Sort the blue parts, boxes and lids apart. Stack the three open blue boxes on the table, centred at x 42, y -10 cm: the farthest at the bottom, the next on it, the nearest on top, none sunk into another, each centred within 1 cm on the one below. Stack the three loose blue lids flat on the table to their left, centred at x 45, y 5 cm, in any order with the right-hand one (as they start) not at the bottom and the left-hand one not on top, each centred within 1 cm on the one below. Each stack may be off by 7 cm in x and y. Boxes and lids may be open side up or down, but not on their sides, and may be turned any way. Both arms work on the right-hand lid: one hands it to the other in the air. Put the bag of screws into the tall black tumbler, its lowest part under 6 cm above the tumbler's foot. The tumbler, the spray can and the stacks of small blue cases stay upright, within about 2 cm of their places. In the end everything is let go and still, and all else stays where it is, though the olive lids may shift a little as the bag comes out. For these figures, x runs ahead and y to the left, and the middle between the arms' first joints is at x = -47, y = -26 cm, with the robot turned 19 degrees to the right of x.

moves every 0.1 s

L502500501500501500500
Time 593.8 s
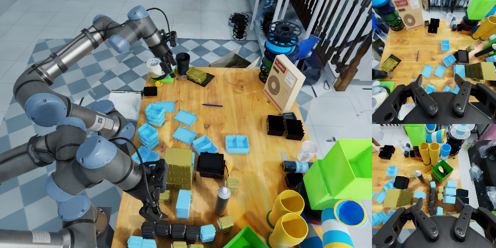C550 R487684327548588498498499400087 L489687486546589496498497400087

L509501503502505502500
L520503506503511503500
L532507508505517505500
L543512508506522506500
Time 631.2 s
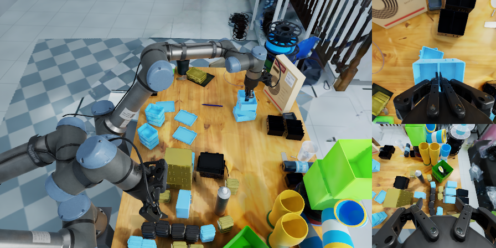C550 R487684327548588498498499400087 L587750505500600500504500400003

L517520528500487500498
L509513516500492500498
L505506507500497500498
L501502502
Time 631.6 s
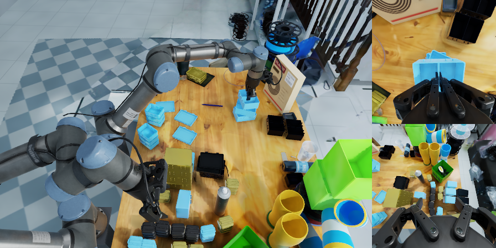C550 R487684327548588498498499400087 L590754510500600500513500401003

hold
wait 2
L500507500
L500513500
L500516500
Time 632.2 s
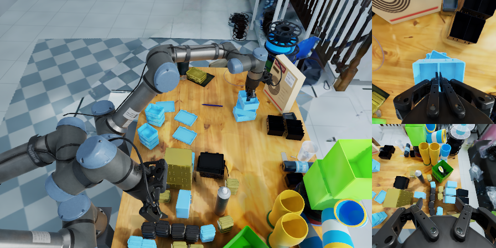C550 R487684327548588498498499400087 L590756510500600500513500401003

L500513500
L500510500
L500507500
L500506500
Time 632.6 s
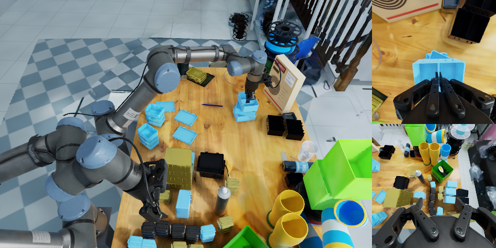C550 R487684327548588498498499400087 L590759510500600500513500401003

L500504500
L500503500
hold
hold
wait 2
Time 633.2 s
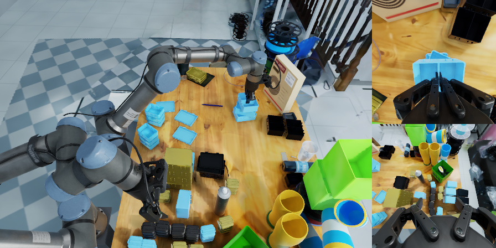C550 R487684327548588498498499400087 L590760510500600500513500401003

L500500500500500500522
L500500500500500500522
L500497500500500500522
L500494500500500500510
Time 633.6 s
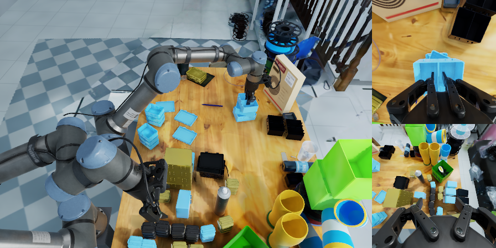C550 R487684327548588498498499400087 L590760510500600500513500401024

L500488500
L500483500
L500480500
L501479500
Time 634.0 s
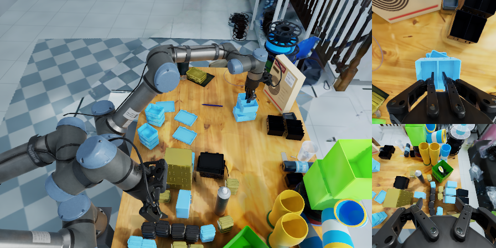C550 R487684327548588498498499400087 L590756510500600500513500401024

L501479500
L501479500
L500479500
L500479500
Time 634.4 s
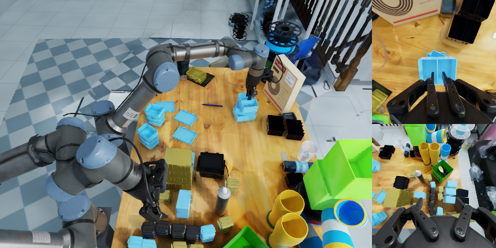C550 R487684327548588498498499400087 L590750510500600500513500401024

L500484500
L500490500
L501495500
L500496500
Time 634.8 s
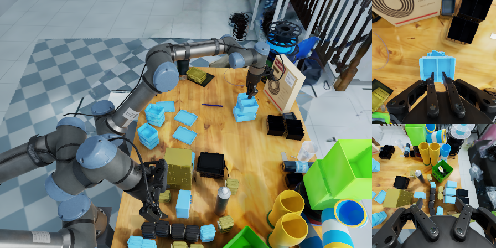C550 R487684327548588498498499400087 L590747510500600500513500401024

L501496500
L500498500
hold
hold
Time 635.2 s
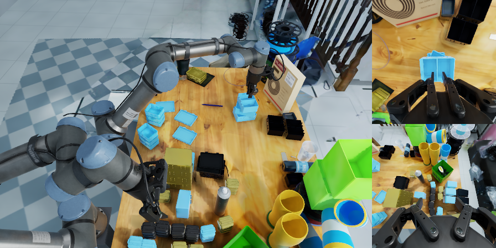C550 R487684327548588498498499400087 L590747510500600500513500401024

hold
L498500502
L493500509
L484501520
L475502531
L465503539
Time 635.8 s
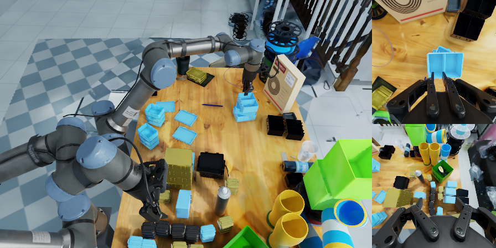C550 R487684327548588498498499400087 L584747518500600500513500401024

L456504544
L447505547
L438507549500501500500
L429509548
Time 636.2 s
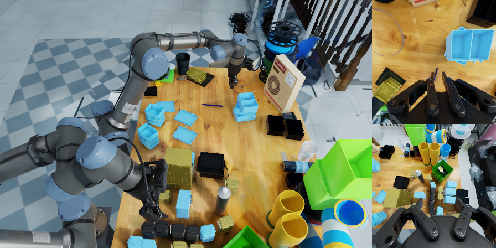C550 R487684327548588498498499400087 L564750535500600500513500401024

L421512544
L415515538500501500500
L411517532
L408519524
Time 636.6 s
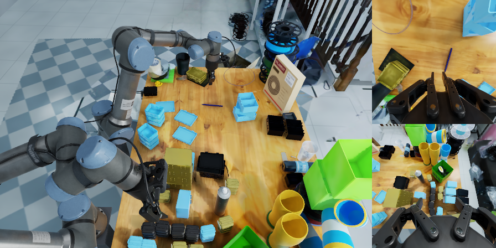C550 R487684327548588498498499400087 L533755548500600500512500401024

L407521515500501500500
L408522506
L411523498500502500500
L416524491
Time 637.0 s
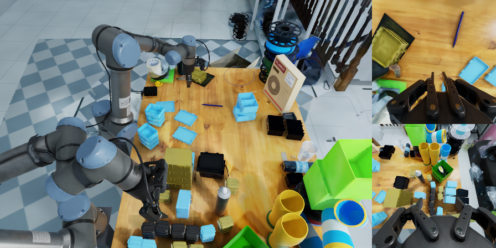C550 R487684327548588498498499400087 L500764550500600500510500401024

L423524486
L431523482
L441521481
L451519481500501500500
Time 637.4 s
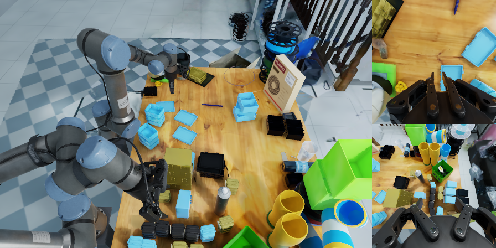C550 R487684327548588498498499400087 L476772543500600500510500400024

L461516482
L472512485
L483507491
L493503497
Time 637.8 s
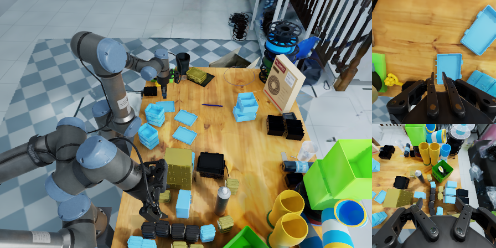C550 R487684327548588498498499400087 L466776539500600500509500400024

L498501500
hold
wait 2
L500506500
L500512500
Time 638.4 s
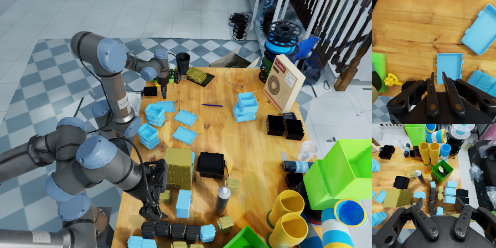C550 R487684327548588498498499400087 L466777539500600500509500400024

L500517500
L500518500
L499518500
L499517500
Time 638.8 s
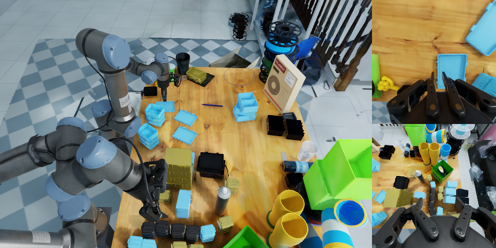C550 R487684327548588498498499400087 L466783539500600500509500400024

L499512500
L500509499
L500507499
L500507499
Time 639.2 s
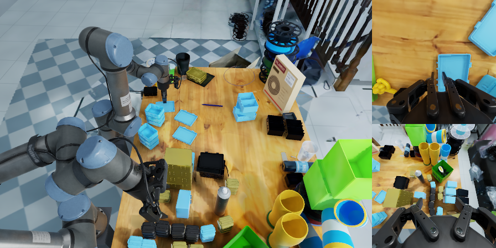C550 R487684327548588498498499400087 L466786539500600500509500400024

L500506500
L500504499500500500487
L500502499500500500487
L500500499500500500487
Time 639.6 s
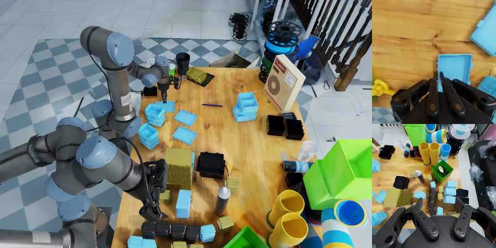C550 R487684327548588498498499400087 L466787539500600500509500400012

hold
hold
hold
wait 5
L500500500500500500489
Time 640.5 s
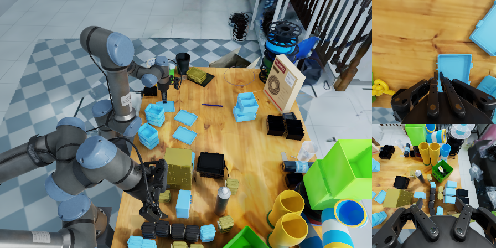C550 R487684327548588498498499400087 L466787539500600500509500400011

L500500500500500500489
L500499500500500500490
hold
L500496500
